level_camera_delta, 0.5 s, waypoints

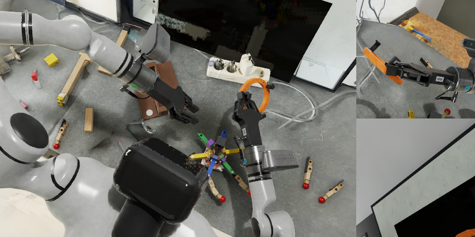R 172 779 381, -13 -10 99, 84 52 16, 13. L 35 733 311, 72 65 -25, -5 -31 -95, 30. Camera 1013, 0 93 38, 100 0 0

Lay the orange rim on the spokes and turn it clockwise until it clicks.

R491490500509499513487 L500500500500500500501
